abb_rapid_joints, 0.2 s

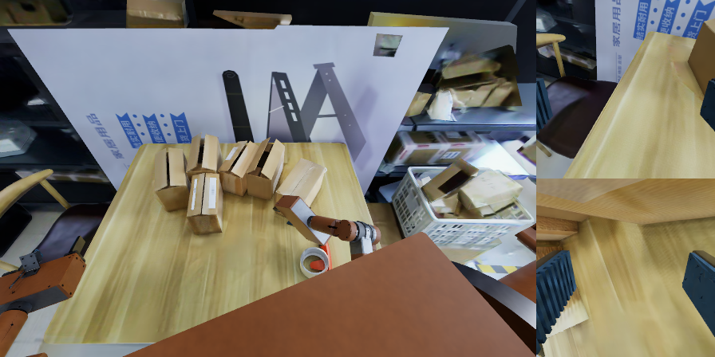R joints 87 -111 -74 -115 8 70 32, 415 -216 86, 68 18 -71, -57 -47 -67, 63. L joints -69 -88 107 -139 20 51 -17, 464 382 202, 93 -2 -36, -1 -100 4, 88. Torso joints 200. Base. Head -21 50. Camera 55 -21 756, 60 -23 -76, -36 -93 0
T_ROB_R: MoveAbsJ [87.2,-111.2,-74.1,-115.0,7.7,69.7,32.2], vmax, fine, tool0;
T_ROB_R: g_MoveTo 63.4;
T_ROB_L: MoveAbsJ [-69.0,-87.6,106.5,-139.4,19.7,51.4,-17.0], vmax, fine, tool0;
T_ROB_L: g_MoveTo 88.0;
Set_torso [199.8];
Set_base [0.0,0.0,0.0];
Set_head [-21.0,50.0];

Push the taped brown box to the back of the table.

T_ROB_R: MoveAbsJ [88.0,-110.4,-73.4,-115.0,8.7,70.5,32.2], vmax, fine, tool0;
T_ROB_R: g_MoveTo 62.1;
